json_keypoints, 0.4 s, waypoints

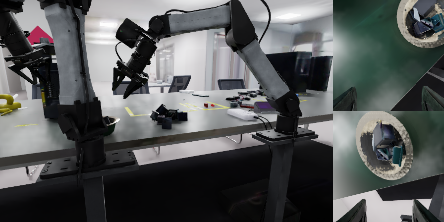R 219 214 164, 23 51 -83, -52 -66 -55, 48. L 256 458 205, 28 -29 -92, -70 -72 1, 67. Camera -446 277 237, 92 -32 -22, -33 -94 0
{"right": {"points": [190.8, 152.6, 263.5, 236.4, 236.0, 182.8, 201.2, 191.5, 145.4]}, "left": {"points": [222.6, 492.4, 314.9, 225.5, 426.9, 205.3, 286.3, 489.2, 204.3]}}

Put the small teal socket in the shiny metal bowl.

{"right": {"points": [191.4, 153.0, 260.4, 236.7, 237.1, 180.2, 201.1, 192.4, 142.4]}, "left": {"points": [222.8, 491.9, 315.3, 224.8, 426.7, 205.4, 286.2, 489.4, 204.4]}}
